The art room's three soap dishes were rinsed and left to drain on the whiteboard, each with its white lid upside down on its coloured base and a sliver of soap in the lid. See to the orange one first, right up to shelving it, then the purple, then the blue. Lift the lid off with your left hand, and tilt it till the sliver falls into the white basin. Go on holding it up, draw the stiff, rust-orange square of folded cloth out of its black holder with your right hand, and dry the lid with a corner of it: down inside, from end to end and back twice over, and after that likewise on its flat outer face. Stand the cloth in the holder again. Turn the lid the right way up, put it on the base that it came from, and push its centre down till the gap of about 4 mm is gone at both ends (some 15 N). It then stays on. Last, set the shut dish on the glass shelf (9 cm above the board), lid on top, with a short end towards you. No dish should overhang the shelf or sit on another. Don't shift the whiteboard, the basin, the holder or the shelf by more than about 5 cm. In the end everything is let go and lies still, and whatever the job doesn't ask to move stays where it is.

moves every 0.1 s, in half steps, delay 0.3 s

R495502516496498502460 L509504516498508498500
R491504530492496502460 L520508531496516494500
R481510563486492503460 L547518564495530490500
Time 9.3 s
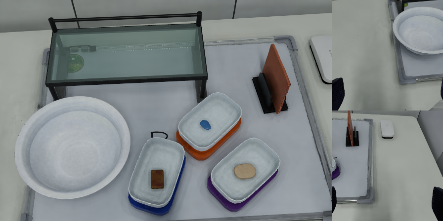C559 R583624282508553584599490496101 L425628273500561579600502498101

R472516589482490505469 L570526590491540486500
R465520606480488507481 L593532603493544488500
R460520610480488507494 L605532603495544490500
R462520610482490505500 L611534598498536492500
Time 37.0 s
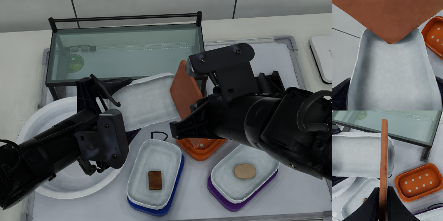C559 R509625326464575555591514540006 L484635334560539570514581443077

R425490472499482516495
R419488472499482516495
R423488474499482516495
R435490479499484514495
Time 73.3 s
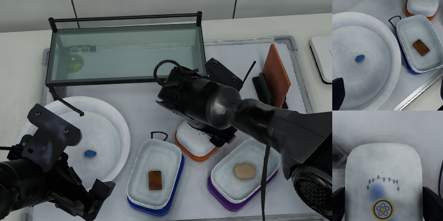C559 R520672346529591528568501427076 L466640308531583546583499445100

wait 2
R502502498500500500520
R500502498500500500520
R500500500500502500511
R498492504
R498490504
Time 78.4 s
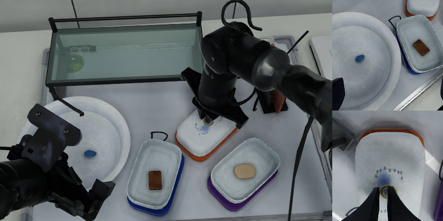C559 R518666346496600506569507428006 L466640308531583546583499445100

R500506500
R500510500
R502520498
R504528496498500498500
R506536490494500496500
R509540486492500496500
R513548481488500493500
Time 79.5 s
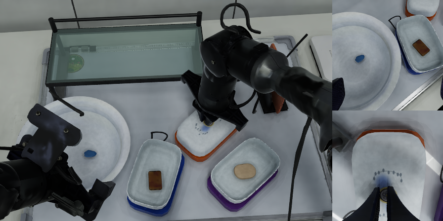C559 R518669346496600505569506428005 L466640308531583546583499445100

R522572461479500487500
R524578459479500487500
R526582457477500485500
R526584457477500485500
R528588453475500485500
R528592451475500483500
R531594449473500483500
R531594449473500483500
R531594449473500483500
R531592449473500483500
R531592449473500483500
R531592449473500483500
R531592449473500483500
R531592449473500483500
R531592449473500483500
R526582455477500485500
R522572461481500487500
R515550475486500491500
R507528488494500496500
R502506496498500498500
R500486502502500500500
R514466505506490498500 L519508515498504502500
R526446509512480499500 L539514528496506502500
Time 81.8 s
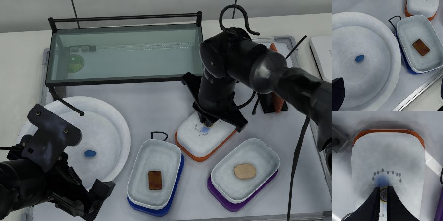C559 R518669346496600505569506428005 L466640308531583546583500445100

R551432515522462493530 L573528554494510504494
R575428516529448487530 L600538575494512504494
R587432518533440484518 L616544586494512504500
R589436526535438484500 L620548588494512504500
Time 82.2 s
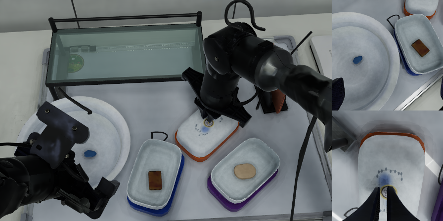C559 R520663346495599510575510435018 L470643311530585543582500443098

R587440528535438484500 L620550586494512504500
R585442526535440482500 L620550584496512504500
R581452526535442482500 L612550578496512504500
R579458524535444482500 L605550569494510504500
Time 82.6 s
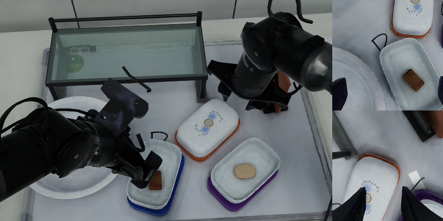C559 R534652349496597524593512465035 L489651325530588537577500437095

R569472523531452484500 L589546557494510504500
R561480521527458485500 L580542548494508502500
R545488518523466489500 L564534537496506502500
R537492516518474491500 L553528531496504502500
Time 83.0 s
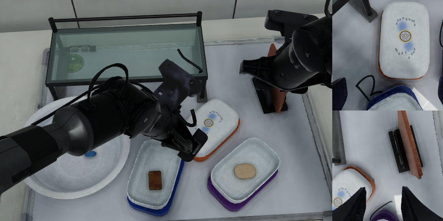C559 R548646353495592539600507496035 L507659338531589534573501432095

R523494511516482495500 L537520520
R516492509512488497500 L525516513498502502500
R508492506508492498500 L514510505
R502492504506496500500 L506508500
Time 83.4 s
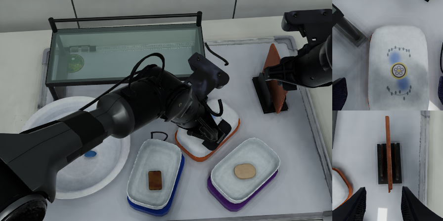C559 R555645355493588546599501513035 L516664344531589532571501430095

R500492502 L502506500
R500494502 L502504500
R500494502 L502504500
R500494502 L502504500
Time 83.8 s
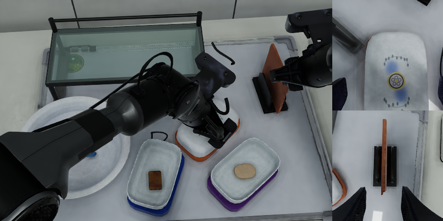C559 R556645356492588547599500516035 L517664345531589532571501429095

R500494502 L502504500
R500496500
hold
hold
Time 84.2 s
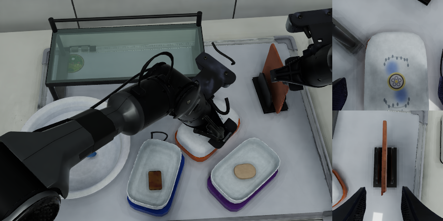C559 R556645356492587549599500516035 L517665345531590532571501429095

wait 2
L500508500
L502514500
L504532500
L506546500
L506552502
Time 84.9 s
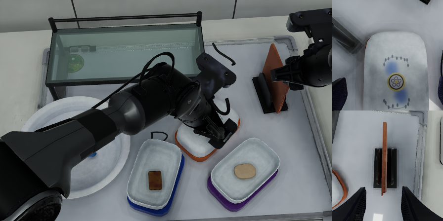C559 R556644356492587549599500516035 L517666345530590531571501429095

L504552500500502498500
L504538500
L502526502
L502512502
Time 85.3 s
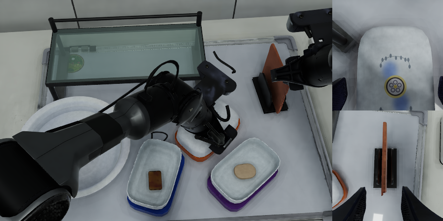C559 R556645356492587549599500516035 L518673345530590531570501429095

L500506502
L498504500
L498504500
L498504500500498498495
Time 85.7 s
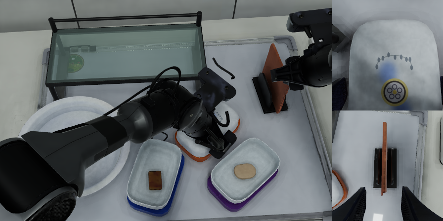C559 R556645356492587549599500516035 L519675345531590530570500428095

L498504502500498498495
L500502502500498498490
L500502502500498500490
L498502502500498500490
L498502500500500500490
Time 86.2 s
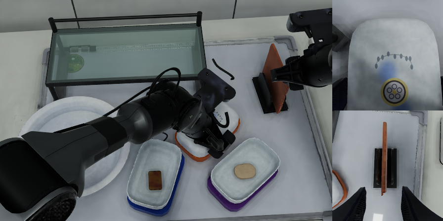C559 R556645356492587549599500516035 L519676345531590531570500428086

L498502500500500500495
L498502500500500500495
L498502500500500500495
L500500500500500500505
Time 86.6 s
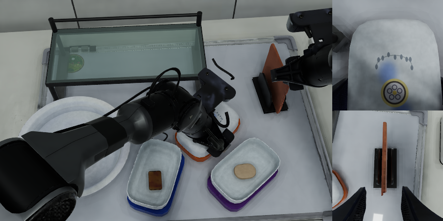C559 R556645356492587549599500516035 L519676345531590531570500428083

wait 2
L500486500
L500472500
L498442498
L498410498
L498382502
L500364508504498496500
L471366515506488496500
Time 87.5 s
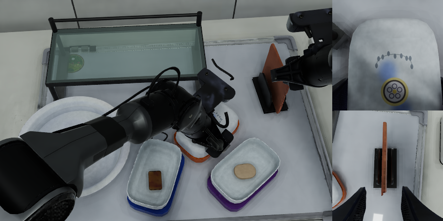C559 R556645356492587549599500516035 L518674343530591528570500428083

L443374517506480496500
L402394533506466496500
L373414548506456498500
L355442561502450500500
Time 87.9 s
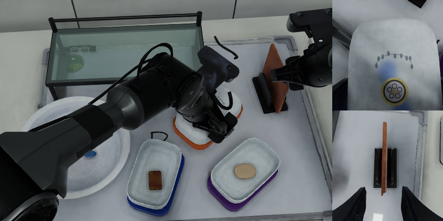C559 R556645356492587549599500516035 L516656344530590530572499431083

L351458565500448502500
L352468567500448502500
L354474569500450500500
L360478567502452500500
